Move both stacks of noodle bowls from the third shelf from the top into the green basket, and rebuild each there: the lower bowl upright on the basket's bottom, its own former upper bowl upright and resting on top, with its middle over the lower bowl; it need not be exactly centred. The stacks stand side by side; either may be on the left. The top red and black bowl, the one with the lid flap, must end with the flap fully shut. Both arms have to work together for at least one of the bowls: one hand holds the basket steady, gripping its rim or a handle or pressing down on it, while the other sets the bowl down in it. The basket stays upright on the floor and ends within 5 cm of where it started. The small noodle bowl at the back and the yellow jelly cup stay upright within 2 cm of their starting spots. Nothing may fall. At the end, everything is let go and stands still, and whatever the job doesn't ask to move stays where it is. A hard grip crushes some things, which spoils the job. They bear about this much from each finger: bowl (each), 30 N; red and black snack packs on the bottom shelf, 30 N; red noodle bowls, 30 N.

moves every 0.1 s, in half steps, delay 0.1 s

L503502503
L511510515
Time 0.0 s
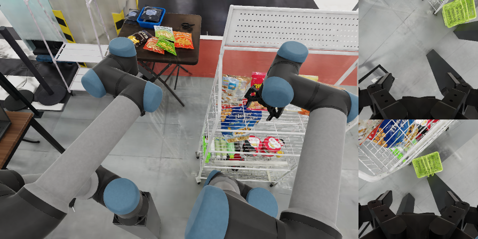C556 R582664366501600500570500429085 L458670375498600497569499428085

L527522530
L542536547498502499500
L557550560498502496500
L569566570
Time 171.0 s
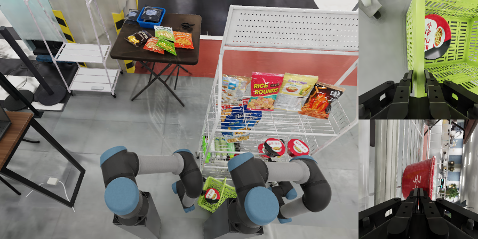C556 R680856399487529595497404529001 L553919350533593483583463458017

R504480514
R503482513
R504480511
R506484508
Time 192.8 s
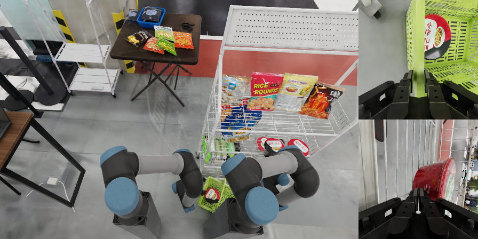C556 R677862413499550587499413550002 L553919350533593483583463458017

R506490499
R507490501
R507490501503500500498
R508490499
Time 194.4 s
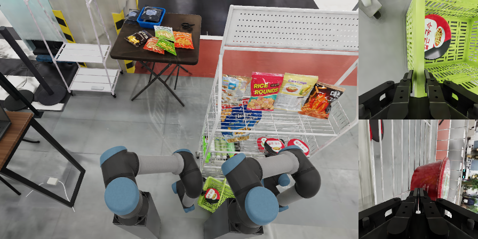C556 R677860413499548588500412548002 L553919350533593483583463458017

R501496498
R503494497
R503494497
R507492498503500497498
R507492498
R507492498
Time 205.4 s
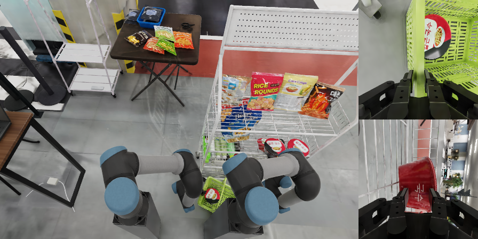C556 R679848415499532595499405532035 L553919350533593483583463458017

R497506497
R497506497
R497506497
R497504497
R497504497
R498504499
hold
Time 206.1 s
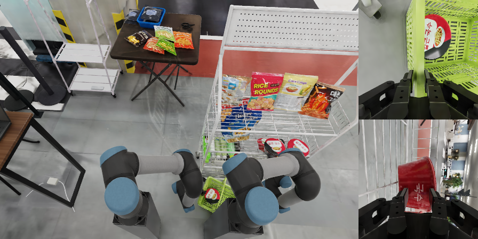C556 R679848414499532595499405532035 L553919350533593483583463458017

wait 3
R498502499
R500504497500502503500
R500506497500502503506
R500506497500500503506
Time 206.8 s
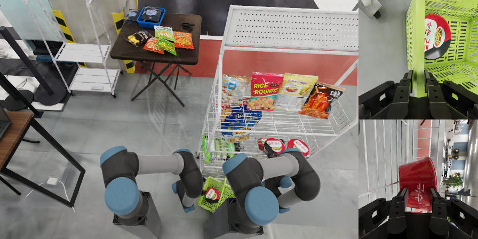C556 R679849414499532595500405532036 L553919350533593483583463458017

R500504500500500500509
R500504500
hold
R500502500
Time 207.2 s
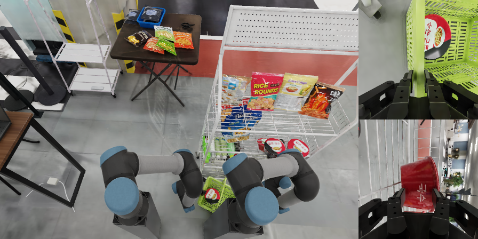C556 R679850414499532595500405532045 L553919350533593483583463458017

R500502500
hold
R499504502503500500508
R499504502503500500508
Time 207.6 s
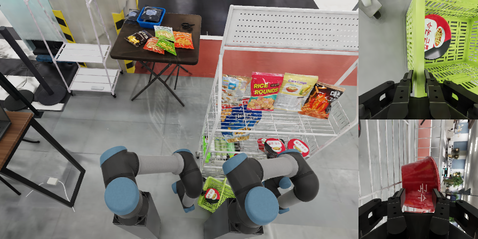C556 R679850414499532595500405532045 L553919350533593483583463458017

R499504502503498500508
R500502500
R500502500
R500504500503500500506
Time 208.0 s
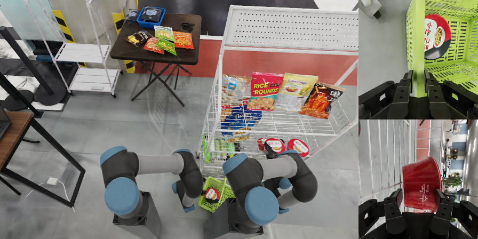C556 R679851414499531595500405531053 L553919350533593483583463458017

R500504503503500500506
R500504503503500500509
R500502503
R499502502503500500506
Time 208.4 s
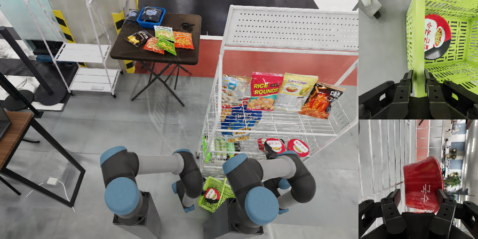C556 R679852414499530595500405530061 L553919350533593483583463458017

R497502503
hold
hold
hold
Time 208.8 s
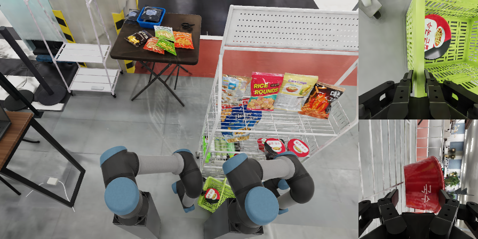C556 R679853414499529596500404529066 L553919350533593483583463458017

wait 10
R500500503504500501500
R502498504507500501500
R502498504508500499500
R500498503506500499500
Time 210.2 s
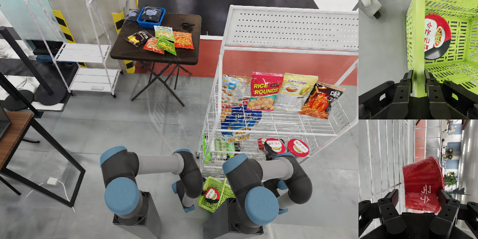C556 R679852415499526597500403526066 L553919350533593483583463458017

R500498503507500501500
R500498503507500501500
R501498506508500499500
R502498504506500499500
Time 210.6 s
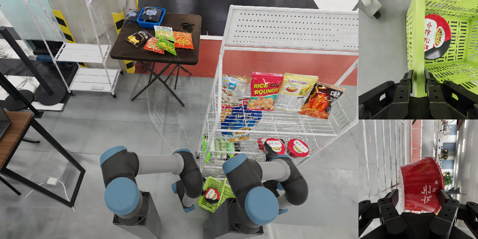C556 R679852416499522598500402522066 L553919350533593483583463458017

R502498504506500499500
R500498503506500499500
R502498504507500501500
R500498503507500501500
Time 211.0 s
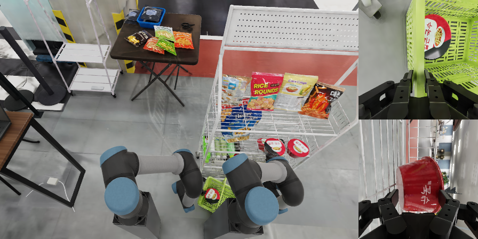C556 R679852417499518598500402518066 L553919350533593483583463458017

hold
hold
hold
hold
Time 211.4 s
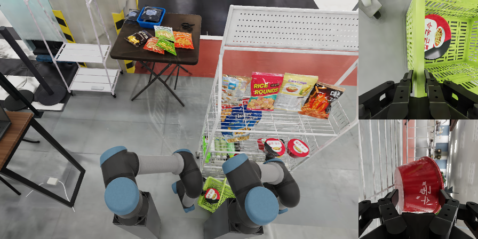C556 R679852417499516599500401516066 L553919350533593483583463458017

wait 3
R502496501
R502494504
R502494504
R503494503
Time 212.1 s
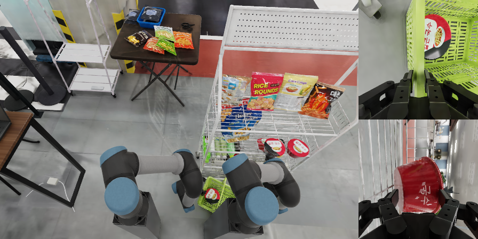C556 R678851417498516599500401516066 L553919350533593483583463458017

R503494503
R505494504
R505494504
R505494504
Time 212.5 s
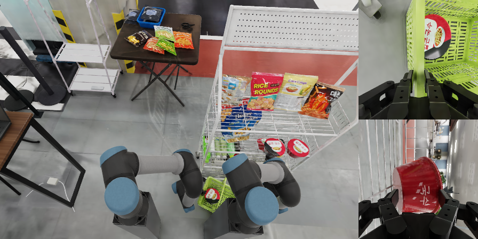C556 R678851418498516599500401516066 L553919350533593483583463458017

R503494505
R503492505498502499509
R503492505497502500509
R503492505496500499508
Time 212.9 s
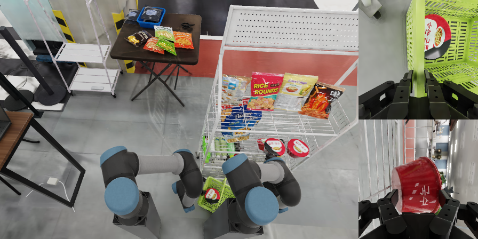C556 R678850418499517599500401517075 L553919350533593483583463458017

R503494505
R503494505498500499505
R505494504498500499505
R503494505498500499505
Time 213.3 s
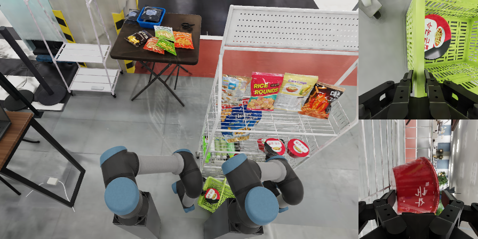C556 R678850419499518598500402518077 L553919350533593483583463458017

R505494504
R505496507500500500505
R503494505498500499505
R503494505
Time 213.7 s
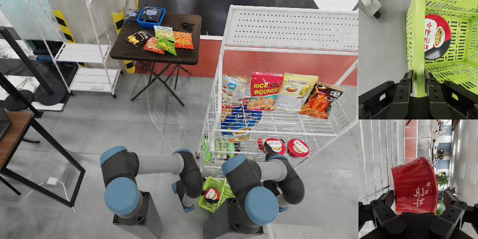C556 R678849420498519598500402519085 L553919350533593483583463458017

R503496503
R505500504494502501500
R503502503490502500500
R503504503487500500500
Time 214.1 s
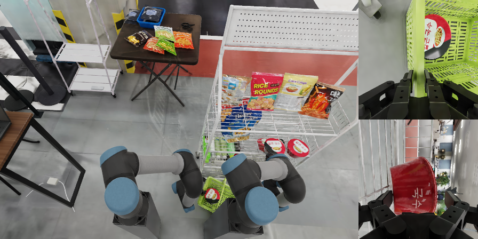C556 R678849420499522598501402522085 L553919350533593483583463458017

R503502503488500498500
R503504503488500498500
R503502503488500498500
R506504502488500498500
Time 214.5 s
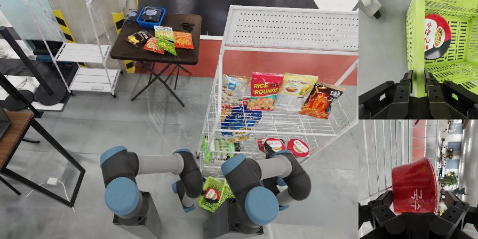C556 R678850420499528596500404528085 L553919350533593483583463458017

R505502504490500500500
R503502503493500499500
R503500503493500499500
R503502503490500500500
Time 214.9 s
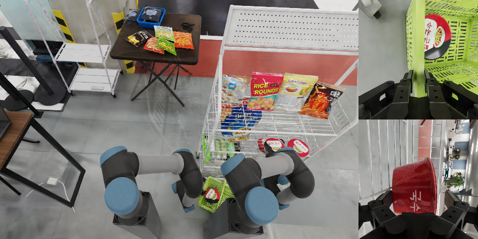C556 R678851420499534594500406534085 L553919350533593483583463458017

R503502503488500498500
R503504503490500500500
R504502501491500498500
R506502502493500499500
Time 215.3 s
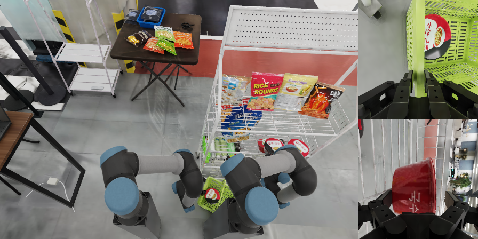C556 R678853420499540592500408540085 L553919350533593483583463458017

R504502501493500499500
R503502503493500499500
R503502503490500500500
R503502503493500499500
